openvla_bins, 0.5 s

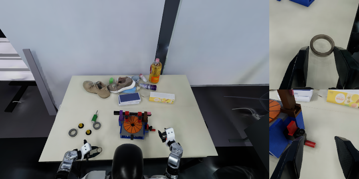R 182 273 914, -34 -43 83, 94 -23 27, 42. L -238 393 886, 77 4 64, 45 67 -59, 34. Camera 987, 3 -66 -75

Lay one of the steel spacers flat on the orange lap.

128 128 128 128 128 128 129 179 93 109 126 132 134 0
